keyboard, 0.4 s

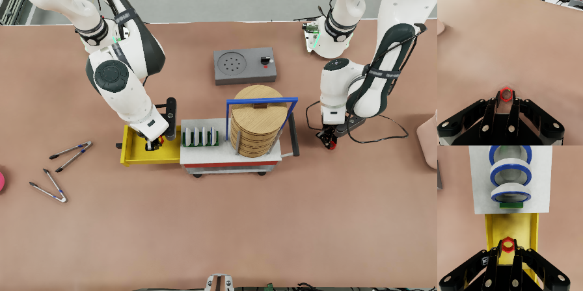R -222 755 305, 1 100 0, 4 0 -100, 32. L 434 916 348, 25 88 -41, -86 0 -51, 32. Camera 933, -2 94 35, 100 2 0

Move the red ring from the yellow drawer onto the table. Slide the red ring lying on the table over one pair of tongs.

R> d21 r31 w31 x32 L> a1 f1 x32
